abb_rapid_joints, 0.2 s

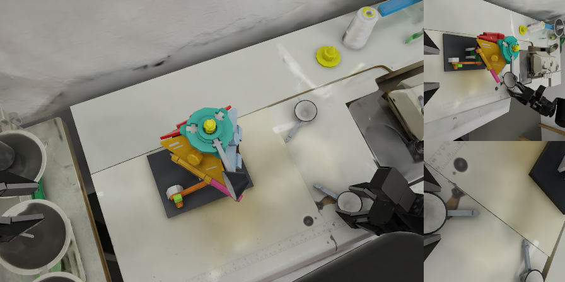R joints 82 -69 -18 -136 -42 12 -14, 175 -277 14, 50 32 -81, 54 -84 1, 51. L joints 47 88 59 -130 51 28 -70, 318 222 335, -6 -70 -71, -100 9 0, 34. Camera 148 47 799, 32 -14 -94, -39 -92 0
T_ROB_R: MoveAbsJ [82.1,-69.2,-18.1,-135.8,-42.0,12.3,-13.8], vmax, fine, tool0;
T_ROB_R: g_MoveTo 51.1;
T_ROB_L: MoveAbsJ [47.0,87.7,58.5,-130.2,50.8,27.9,-70.0], vmax, fine, tool0;
T_ROB_L: g_MoveTo 34.3;

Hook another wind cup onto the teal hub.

T_ROB_R: MoveAbsJ [84.5,-67.6,-21.6,-137.5,-41.9,13.9,-12.8], vmax, fine, tool0;
T_ROB_R: g_MoveTo 10.4;
T_ROB_L: g_MoveTo 35.4;
